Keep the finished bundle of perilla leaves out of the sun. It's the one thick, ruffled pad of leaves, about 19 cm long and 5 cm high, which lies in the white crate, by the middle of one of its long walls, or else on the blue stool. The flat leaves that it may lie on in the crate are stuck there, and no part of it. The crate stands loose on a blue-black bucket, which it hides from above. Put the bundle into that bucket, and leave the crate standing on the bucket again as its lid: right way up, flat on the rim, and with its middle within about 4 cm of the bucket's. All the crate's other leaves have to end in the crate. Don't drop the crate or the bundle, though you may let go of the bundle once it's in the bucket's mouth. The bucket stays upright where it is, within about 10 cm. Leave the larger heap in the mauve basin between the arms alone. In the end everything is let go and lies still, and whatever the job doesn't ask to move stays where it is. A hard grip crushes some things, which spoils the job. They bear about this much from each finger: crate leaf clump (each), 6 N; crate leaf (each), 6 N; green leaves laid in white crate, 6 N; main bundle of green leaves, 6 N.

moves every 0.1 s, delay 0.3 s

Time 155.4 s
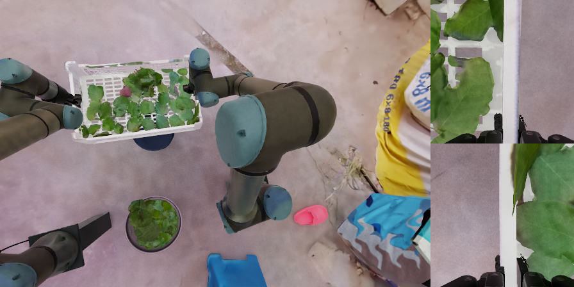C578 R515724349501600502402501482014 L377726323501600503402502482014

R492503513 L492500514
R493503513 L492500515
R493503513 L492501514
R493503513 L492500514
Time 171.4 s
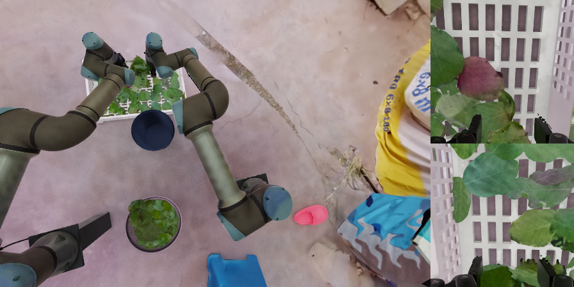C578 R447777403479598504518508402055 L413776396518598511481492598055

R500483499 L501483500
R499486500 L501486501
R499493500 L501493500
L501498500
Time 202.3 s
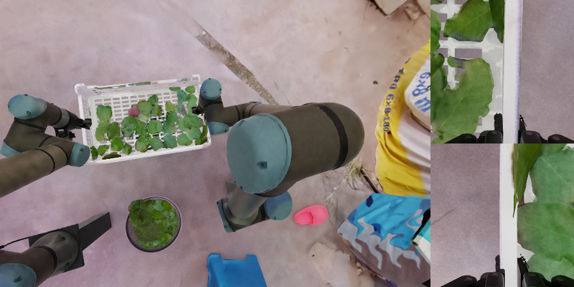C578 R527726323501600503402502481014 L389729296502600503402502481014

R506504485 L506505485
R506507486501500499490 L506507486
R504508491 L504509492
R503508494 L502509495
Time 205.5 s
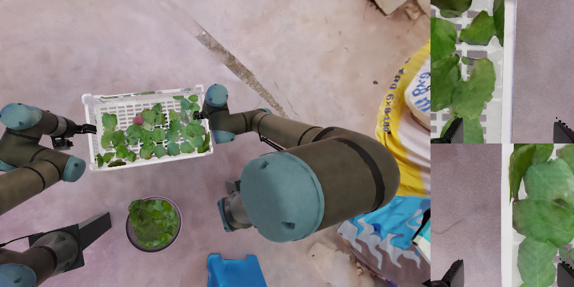C578 R531717315502600504402502481087 L393720288502600504402503481087

hold
hold
hold
hold
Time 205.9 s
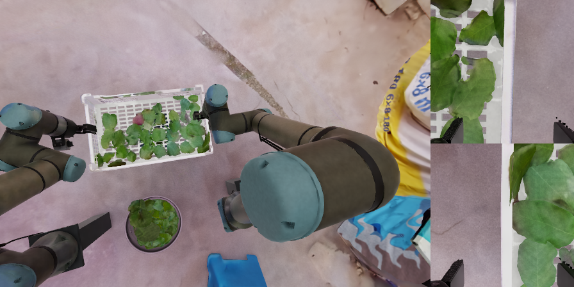C578 R531717314502600504402502481087 L393720288502600504402503481087

hold
hold
hold
hold
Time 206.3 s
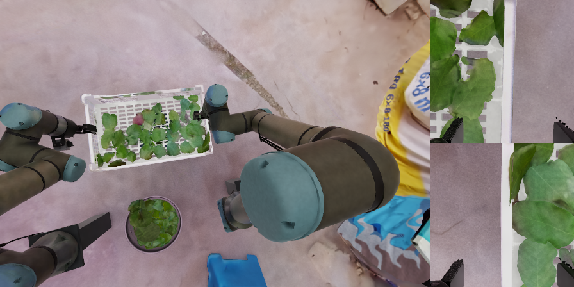C578 R531717314502600504402502481087 L393720288502600504402503481087

done
